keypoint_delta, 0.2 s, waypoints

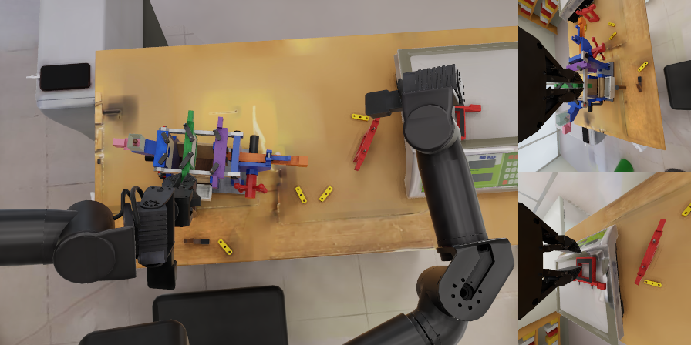R 410 944 303, 49 87 -4, 6 1 100, 33. L -154 892 174, 3 87 50, -100 0 7, 10. Camera 1113, 0 98 21, 100 0 0

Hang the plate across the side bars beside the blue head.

R500500500500500495500500504 L500512500510500499490500501
